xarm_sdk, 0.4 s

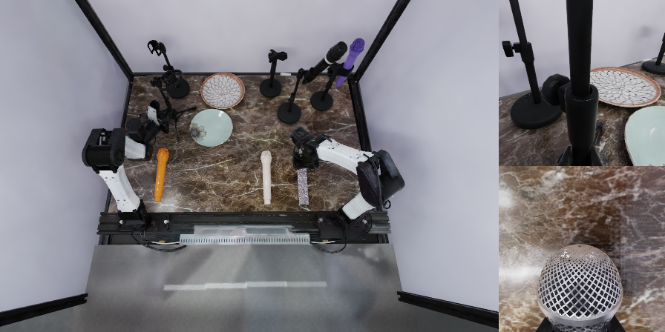R 239 -251 27, 10 -1 -100, -1 -100 1, 38. L 469 325 97, 86 -50 -11, -50 -86 1, 14. Camera -144 -14 1034, 35 -1 -94, -1 -100 1
right.set_servo_cartesian([239.2, -251.4, 27.3, 179.6, -5.5, -0.3])
right.set_gripper_position(347)
left.set_servo_cartesian([469.1, 325.3, 97.4, 173.6, -83.9, -23.8])
left.set_gripper_position(127)

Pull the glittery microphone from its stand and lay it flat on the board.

right.set_servo_cartesian([238.9, -251.5, 27.3, 179.6, -5.5, -0.3])
right.set_gripper_position(0)
left.set_servo_cartesian([472.6, 328.6, 98.4, 170.4, -83.9, -19.6])
left.set_gripper_position(0)
